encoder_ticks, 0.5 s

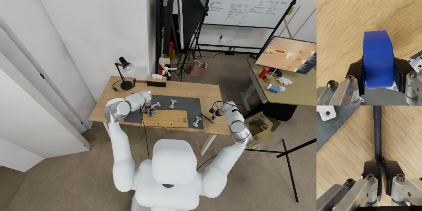R joints 42 49 -117 43 75 -23 -56, 642 -438 17, 18 17 -97, 70 -71 1, 8. L joints -59 -73 122 -71 57 -43 -17, 634 145 83, 21 -19 -96, 59 80 -3, 30. Camera -124 51 1162, 62 3 -79, 7 -100 2
2524,2607,714,2542,2904,1789,1406,8,1382,1213,3431,1237,2691,1561,1855,30

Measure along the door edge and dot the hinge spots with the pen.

2659,2548,714,2802,2867,1771,1575,0,1359,1171,3485,1226,2276,1554,2140,0
